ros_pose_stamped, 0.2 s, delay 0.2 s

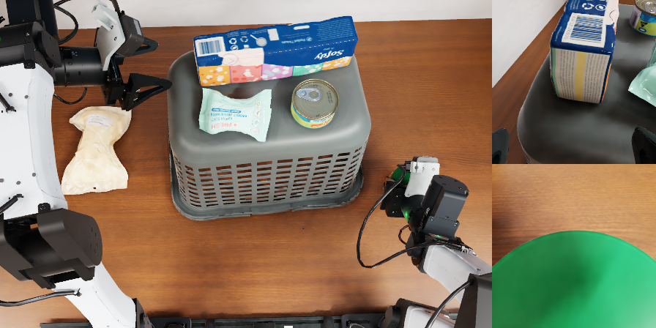R 303 -307 37, 74 -5 -67, -8 -100 -1, 66. L 417 174 331, 29 -85 -44, -94 -33 1, 78. Camera 24 34 895, 36 0 -93, -2 -100 -1
right_pose: {position: {x: 0.3028, y: -0.3066, z: 0.0375}, orientation: {x: 0.912, y: -0.038, z: 0.407, w: 0.012}}
right_gripper: {position: 0.0663}
left_pose: {position: {x: 0.4166, y: 0.1741, z: 0.3310}, orientation: {x: 0.694, y: -0.488, z: 0.428, w: 0.311}}
left_gripper: {position: 0.0776}

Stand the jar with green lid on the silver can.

right_pose: {position: {x: 0.3064, y: -0.3066, z: 0.0768}, orientation: {x: 0.911, y: -0.037, z: 0.410, w: 0.013}}
right_gripper: {position: 0.0556}
left_pose: {position: {x: 0.4166, y: 0.1740, z: 0.3310}, orientation: {x: 0.694, y: -0.488, z: 0.428, w: 0.311}}
left_gripper: {position: 0.0779}
